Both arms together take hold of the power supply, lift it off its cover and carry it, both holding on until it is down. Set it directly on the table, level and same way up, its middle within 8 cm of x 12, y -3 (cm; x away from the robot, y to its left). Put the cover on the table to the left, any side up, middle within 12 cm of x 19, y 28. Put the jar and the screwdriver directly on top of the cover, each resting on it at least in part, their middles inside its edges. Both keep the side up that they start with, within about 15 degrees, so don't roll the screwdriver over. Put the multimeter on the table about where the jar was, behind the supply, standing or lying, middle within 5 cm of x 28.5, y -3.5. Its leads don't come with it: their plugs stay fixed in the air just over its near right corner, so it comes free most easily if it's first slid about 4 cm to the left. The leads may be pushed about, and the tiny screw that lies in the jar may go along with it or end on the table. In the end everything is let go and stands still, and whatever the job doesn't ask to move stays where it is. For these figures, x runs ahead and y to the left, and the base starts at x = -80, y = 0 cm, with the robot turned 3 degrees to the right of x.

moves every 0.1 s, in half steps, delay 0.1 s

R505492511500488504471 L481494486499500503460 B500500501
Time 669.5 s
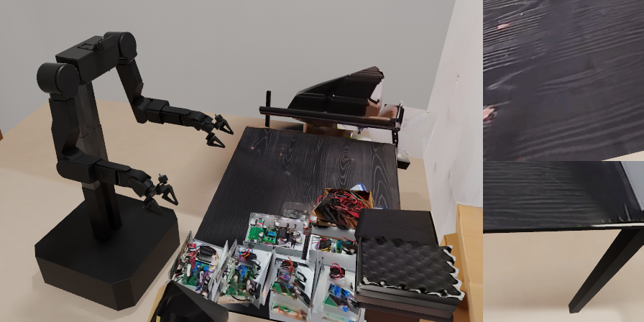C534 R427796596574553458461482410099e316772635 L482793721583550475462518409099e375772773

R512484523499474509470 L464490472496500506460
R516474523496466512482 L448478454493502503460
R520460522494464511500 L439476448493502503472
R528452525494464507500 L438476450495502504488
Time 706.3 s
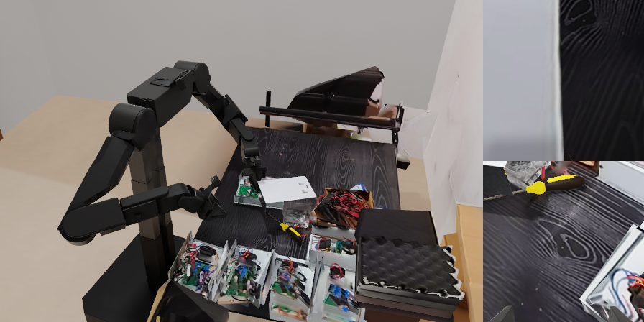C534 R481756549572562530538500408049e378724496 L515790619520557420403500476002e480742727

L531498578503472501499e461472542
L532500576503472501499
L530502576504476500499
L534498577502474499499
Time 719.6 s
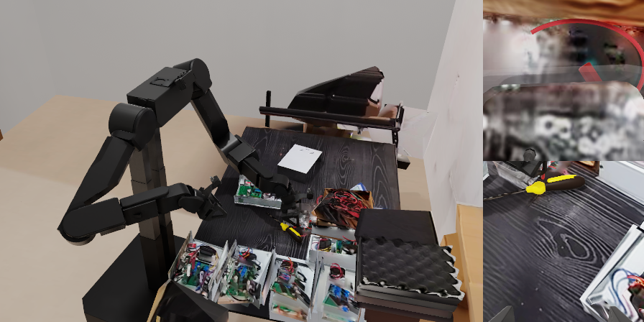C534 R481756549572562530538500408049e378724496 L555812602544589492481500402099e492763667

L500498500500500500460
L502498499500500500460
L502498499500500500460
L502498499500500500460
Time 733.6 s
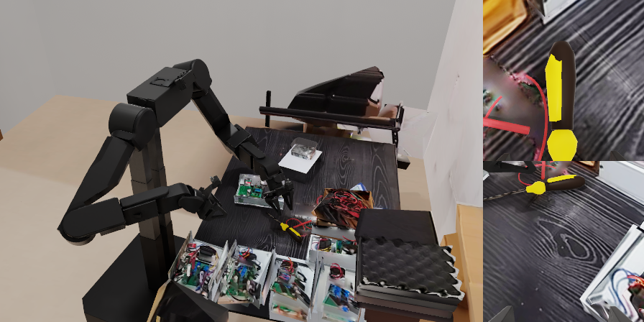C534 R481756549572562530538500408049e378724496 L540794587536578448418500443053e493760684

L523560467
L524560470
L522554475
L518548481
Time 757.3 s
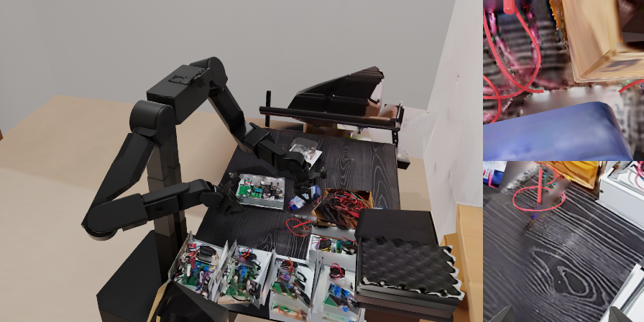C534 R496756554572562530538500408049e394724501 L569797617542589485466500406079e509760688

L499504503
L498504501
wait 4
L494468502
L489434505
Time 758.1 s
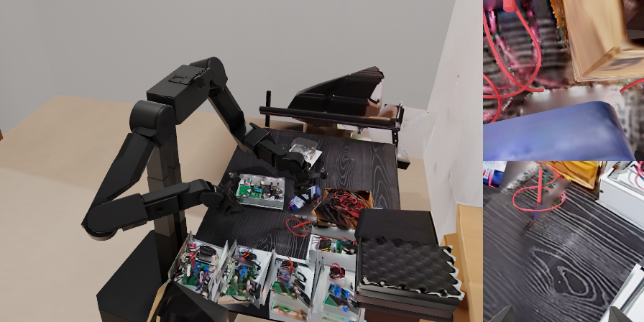C534 R496756554572562530538500408049e394724501 L568798618538591487467500405079e510760689

L482402499495504487500
L480386498493504477500
L457414496492504475500
L445440488489504474500e488502522
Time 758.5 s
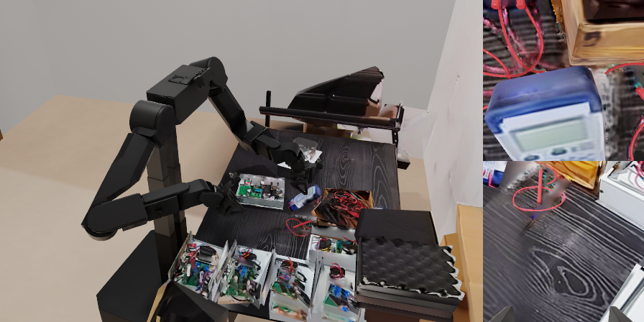C534 R496756554572562530538500408049e394724501 L564784617545588485468500405079e510759690

L453474496492504486500e490500522
L461478501496506486500
L474472505495500483500
L465476499496502484500
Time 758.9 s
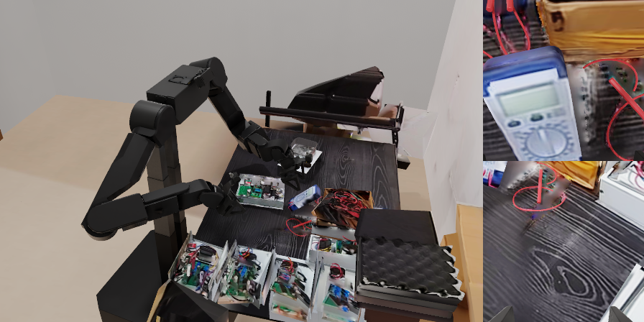C534 R496756554572562530538500408049e394724501 L556778616555581481467500405079e508760692

L465482499495504489500
L480484500495502493500
L485482500497502493500
L485482500498502490500
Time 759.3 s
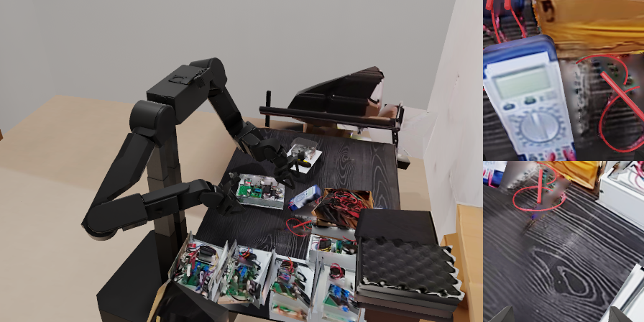C534 R496756554572562530538500408049e394724501 L552777616558579479467500406079e505761693

L480484498496502491500
L478486499495502493500e496500506
L481482497495502493500e500500504
L484480498497502493500
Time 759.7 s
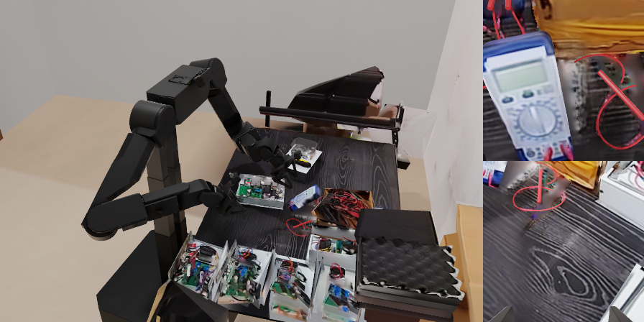C534 R496756554572562530538500408049e394724501 L548776615560577478466500406079e504762693

L494482502497500493500
L494490502
L494492502
L494490502
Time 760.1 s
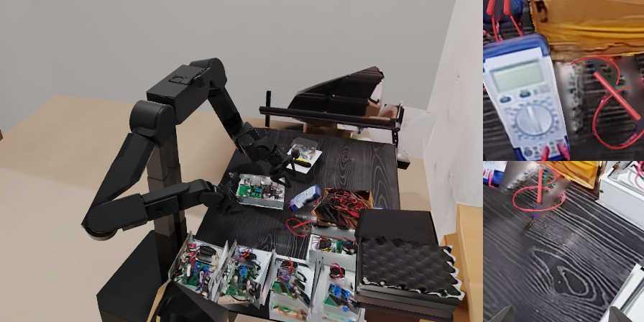C534 R496756554572562530538500408049e394724501 L548775615562575478466500406079e504762693

L495490504
L497492503
L499496503
hold
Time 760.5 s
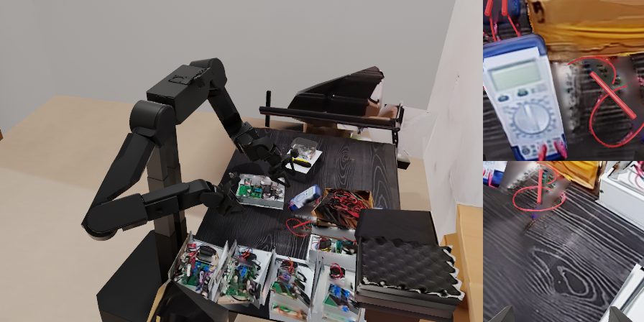C534 R496756554572562530538500408049e394724501 L547774615563574477466499406079e504762694

hold
hold
hold
hold
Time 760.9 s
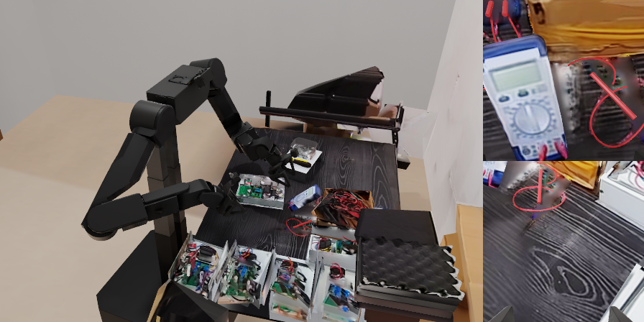C534 R496756554572562530538500408049e394724501 L547774615563574477466500406079e504762694

hold
hold
hold
hold
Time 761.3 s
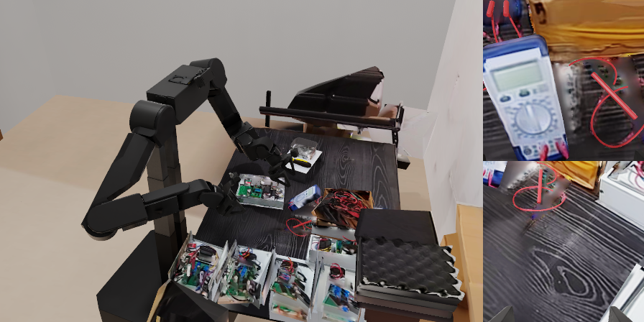C534 R496756554572562530538500408049e394724501 L547774615563574477466500406079e504762694

hold
hold
hold
hold
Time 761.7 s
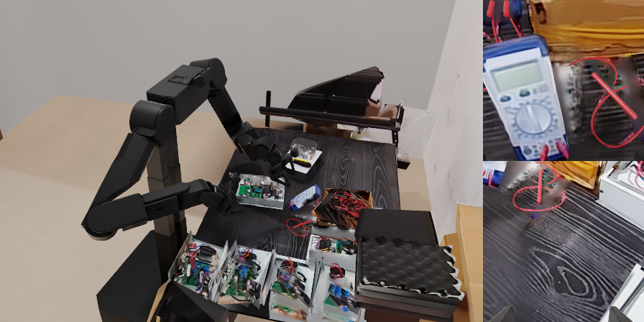C534 R496756554572562530538500408049e394724501 L547774615563574477466500406079e504762694

done
